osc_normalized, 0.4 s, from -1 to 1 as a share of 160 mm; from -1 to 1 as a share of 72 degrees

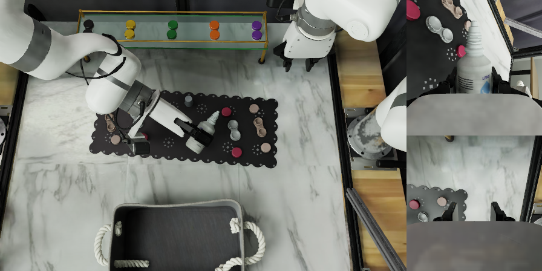R 136 -306 173, 0 0 -100, 2 -100 0, 44. L -26 -76 83, -35 -79 -50, -51 -28 82, 44. Camera -340 -81 978, 34 1 -94, 1 -100 -1

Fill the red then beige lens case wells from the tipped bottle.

[0.000, 0.000, 0.000, 0.000, 0.000, 0.000, -0.01, 0.036, -0.605, -0.033, 0.057, 0.307, 0.182, 0.25]
